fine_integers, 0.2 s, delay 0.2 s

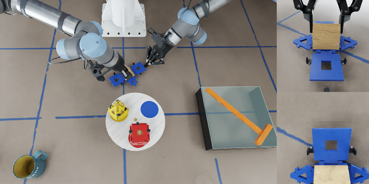R 390 12 65, -20 37 -90, -88 -48 0, 58. L 330 118 20, 35 -61 -71, -87 -49 0, 0. Camera 846 8 819, -41 7 -91, 5 100 5
39035,1192,6469,-24668,14580,5516,5845,33005,11755,2003,22424,-13044,9264,45

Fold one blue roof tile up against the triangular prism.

39036,1189,6469,-24680,14597,5507,1806,34266,9672,4107,22429,-13046,9271,31
